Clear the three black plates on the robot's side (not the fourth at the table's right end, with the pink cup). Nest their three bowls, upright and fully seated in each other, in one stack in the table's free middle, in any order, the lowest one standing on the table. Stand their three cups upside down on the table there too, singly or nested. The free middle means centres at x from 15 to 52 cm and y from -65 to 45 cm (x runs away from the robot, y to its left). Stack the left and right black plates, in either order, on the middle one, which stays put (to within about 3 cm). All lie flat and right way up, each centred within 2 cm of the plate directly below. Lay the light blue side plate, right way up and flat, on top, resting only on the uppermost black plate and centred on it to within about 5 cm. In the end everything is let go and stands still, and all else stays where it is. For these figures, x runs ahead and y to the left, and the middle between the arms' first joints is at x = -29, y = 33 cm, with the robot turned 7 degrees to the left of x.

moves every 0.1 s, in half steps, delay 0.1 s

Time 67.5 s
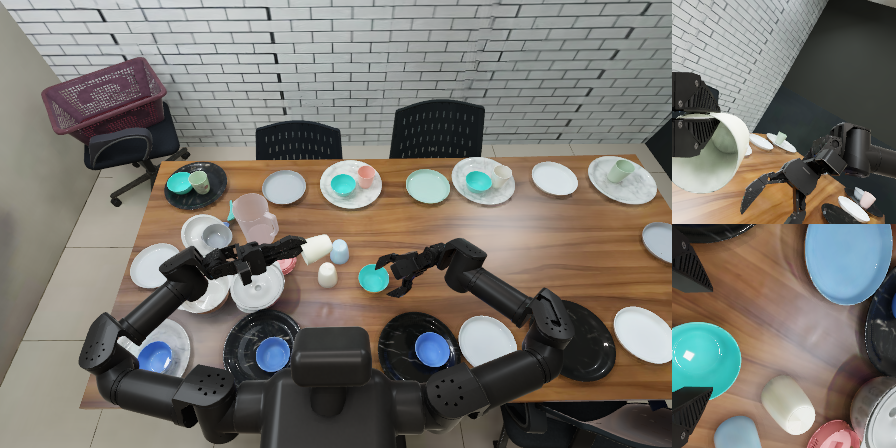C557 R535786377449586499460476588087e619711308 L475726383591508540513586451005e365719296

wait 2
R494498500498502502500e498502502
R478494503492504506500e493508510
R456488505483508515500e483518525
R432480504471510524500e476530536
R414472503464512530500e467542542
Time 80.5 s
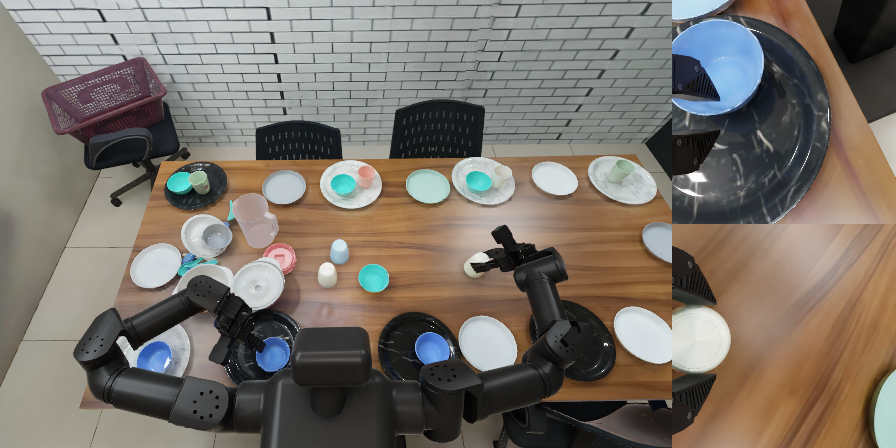C557 R628800405468586539578500563066e622718300 L432802325521598492409522535028e364713295

R502504500500500500524 L504514496
R502502500500500500521 L502508498500500500473
R502502498500500500509 L502504498500500500473
L502502500500500500481
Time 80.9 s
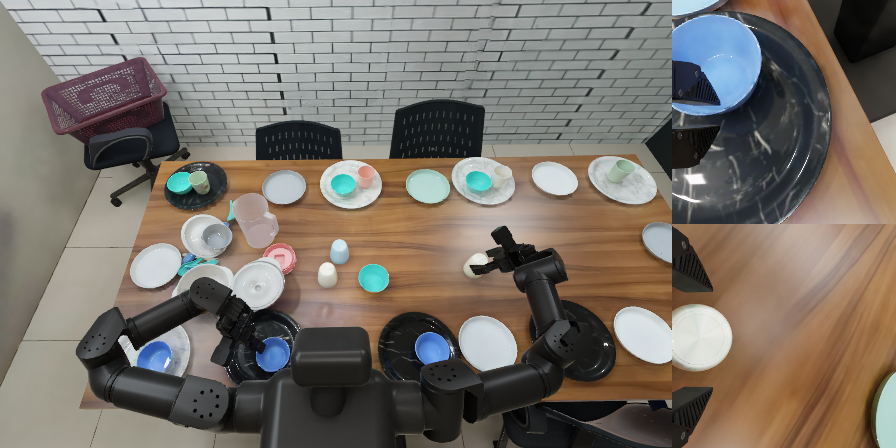C557 R628801405468586539578500563089e622718300 L433804325521597492409522535004e365713296

hold
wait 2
R502492500
R502482500
R498474502
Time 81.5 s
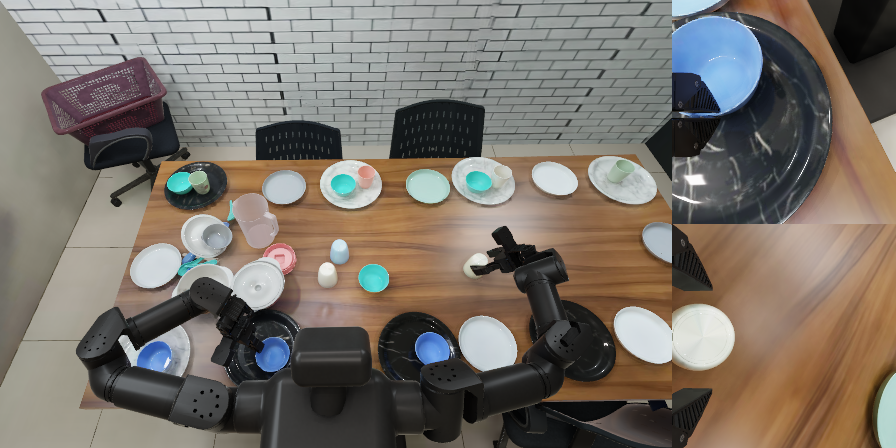C557 R629800404468587539578500563089e622718299 L433804325521597492409522535004e365713296

R496472504
R496480504
R498480504 L500492498
R496476502 L500482498
